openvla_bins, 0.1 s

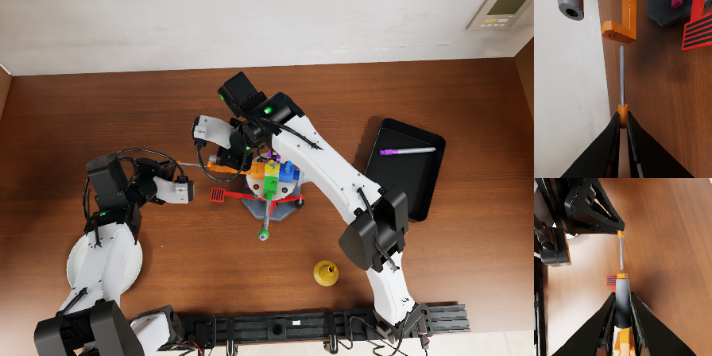R -102 -44 780, -54 31 78, 14 -89 44, 19. L -226 -32 820, 36 -50 79, -6 83 56, 10. Camera 903, 0 -37 -93

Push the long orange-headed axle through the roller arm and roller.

128 128 128 128 128 128 0 128 128 128 128 128 127 0
